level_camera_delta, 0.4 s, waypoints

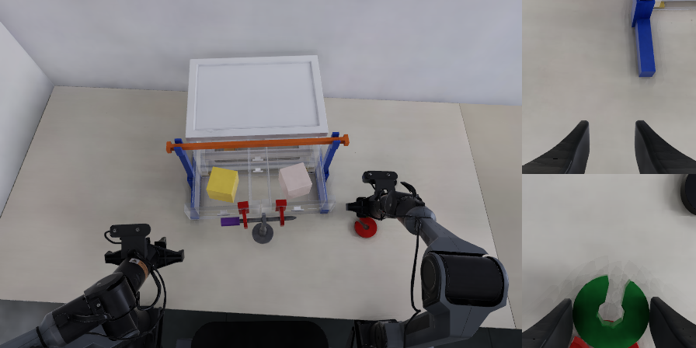R 304 895 304, -1 95 30, 100 1 -1, 53. L -247 780 178, 0 80 60, 100 -1 2, 30. Camera 937, 0 91 41, 100 0 0

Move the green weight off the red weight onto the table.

R514513548501513500459 L500500500500500500501
